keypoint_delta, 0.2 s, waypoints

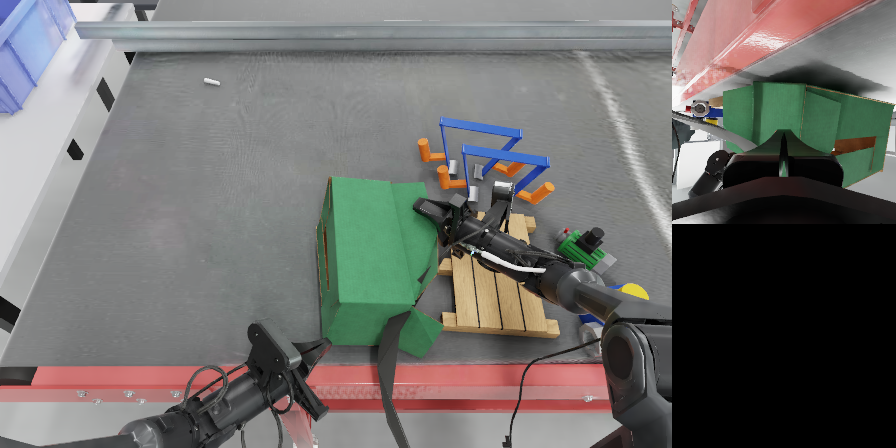R 145 599 444, -73 16 67, -24 -97 -2, 3. L -25 667 229, 71 35 61, -65 2 76, 0. Camera 746, 0 82 57, 100 1 0

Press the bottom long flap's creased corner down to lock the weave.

R499500500500495500502504500 L542524480474510518478511521
